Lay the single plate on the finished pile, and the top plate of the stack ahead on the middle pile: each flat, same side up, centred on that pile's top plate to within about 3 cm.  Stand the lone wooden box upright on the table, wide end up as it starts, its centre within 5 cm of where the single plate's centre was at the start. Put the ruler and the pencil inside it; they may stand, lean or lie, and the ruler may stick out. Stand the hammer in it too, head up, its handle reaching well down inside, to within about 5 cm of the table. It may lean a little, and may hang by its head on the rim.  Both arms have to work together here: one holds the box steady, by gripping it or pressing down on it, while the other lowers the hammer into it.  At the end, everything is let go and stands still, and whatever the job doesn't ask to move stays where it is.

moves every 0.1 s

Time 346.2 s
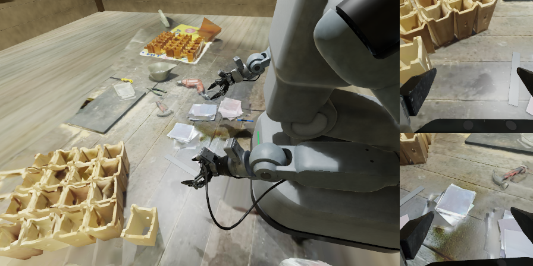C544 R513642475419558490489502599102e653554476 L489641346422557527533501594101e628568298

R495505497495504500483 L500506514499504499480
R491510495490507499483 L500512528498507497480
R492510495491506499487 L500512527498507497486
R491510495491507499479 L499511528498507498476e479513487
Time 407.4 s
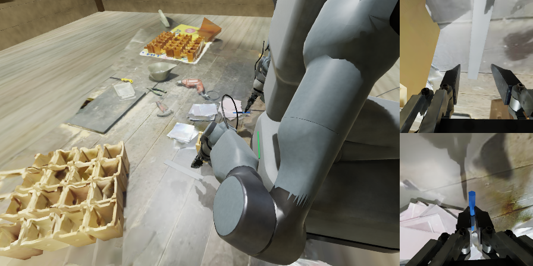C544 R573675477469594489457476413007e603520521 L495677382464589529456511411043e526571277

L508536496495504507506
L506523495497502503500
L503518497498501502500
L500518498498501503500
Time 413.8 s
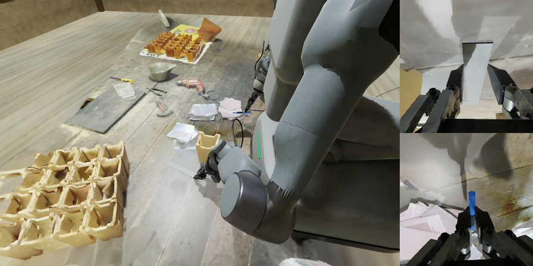C544 R574675477470595489456476413007e603520521 L497698379456586525450500413031e530581286

R482488489493506495494 L499483498501498498490
R475485487492507496494 L496471498502497496490
R476485488492507496494 L495463500504496496490
R486491491495504497494 L494473502503497498490
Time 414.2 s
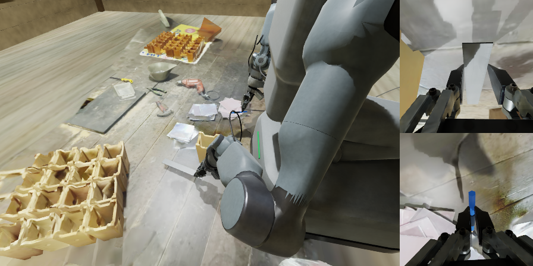C544 R566670472475595482446471421007e601516521 L497688377460588525455505411031e530576280

R487492495497502499494 L499474504503496495490
R490492494496504497494 L500467502504494492490
R486491494495505497494 L495459503505493493490
R484490493494505497494 L497459505506492492490
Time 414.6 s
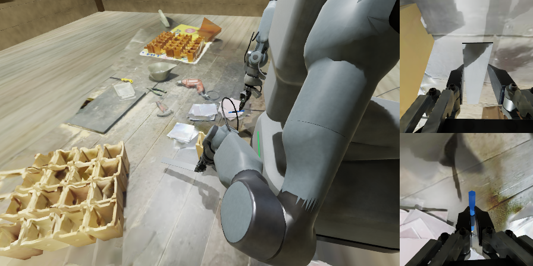C544 R562667470478595477439468427007e600514521 L498676377468591526464514408031e529571275

R484489492494505496494 L500460507506492490490
R486491494496504497494 L498468505505494493490
R486491494495505497494 L497468506505493493490e504493491
R486489492494506496494 L502466505506491489490e505492491
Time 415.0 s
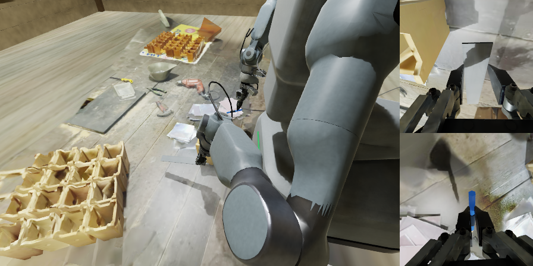C544 R558663466482594471432467435007e600512521 L499664378479593529478524406031e530567271

R487492496496504498494 L499472506505494493490
R487492494496504497494 L499472504504494493490
R487490492494506495494 L502467505506491489490
R486492495496504498494 L495472505505493494490
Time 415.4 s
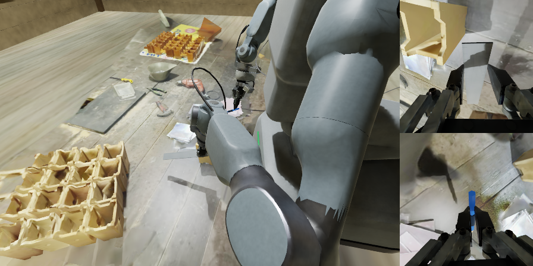C544 R553659463485593465426466442007e600512521 L501654379489594533492532406031e530564268

R488493496496504498494 L496472504504493494490
R487491492494506496494 L502467505505491489490
R487493495496504498494 L495473504504494494490
R487493495495504497494 L496473504505493494490
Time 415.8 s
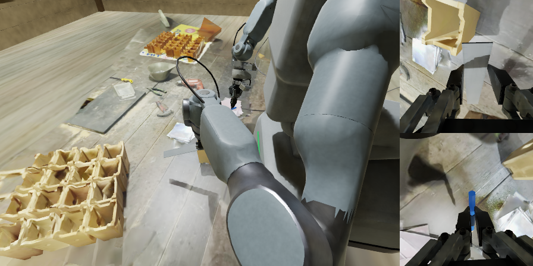C544 R549656460487590459420466451007e600513521 L502642380497592538507538408031e530560265

R487491492493506495494 L503468504506490488490
R481489492493507495494 L498464505507489488490
R482490491493507495494 L497466506507489489490
R482490491493508496494 L499469506506489488490e505496495
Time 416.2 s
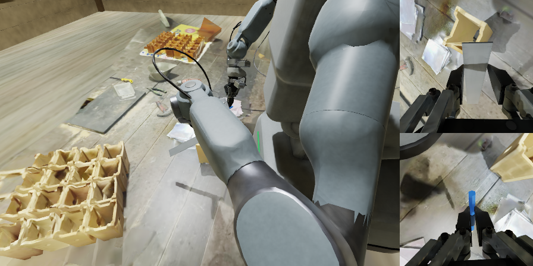C544 R543651456489586451412468464007e601517521 L504629382509588547529543415031e531556262

R483490491493508495494 L499470506506489488490e505497496
R484490491493507495494 L500474506507488487490
R482490491493507496494 L500477504506488487490
R484491491493507495494 L499481505506488487490
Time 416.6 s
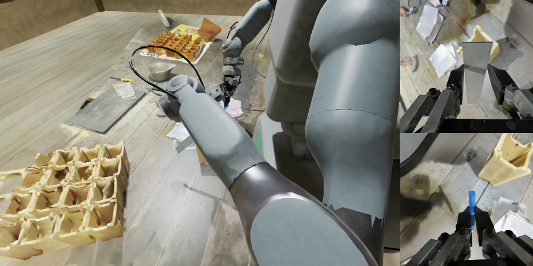C544 R538647452490582444407472475007e602520521 L506620384516581556549542424031e533554261

R484492490492507495494 L500482506506488487490
R484492490492507496494 L500485505506488487490
R484492491493508495494 L500486506507489487490
R485492491493508495494 L500488505506488487490
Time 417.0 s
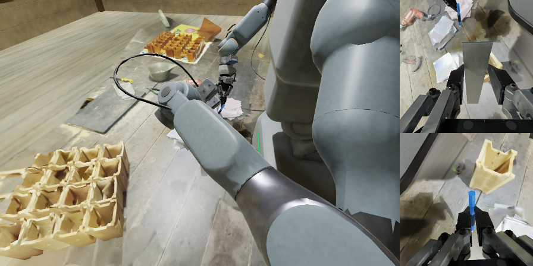C544 R532643446490575435403479491007e602527520 L508612388523570568571536439031e536552258

R485493491493507495494 L500490505506488487490
R486494491493507495494 L501490506506489487490
R485493490493508495494 L500491506506488486490
R486493490493508495494 L500491507506488486490
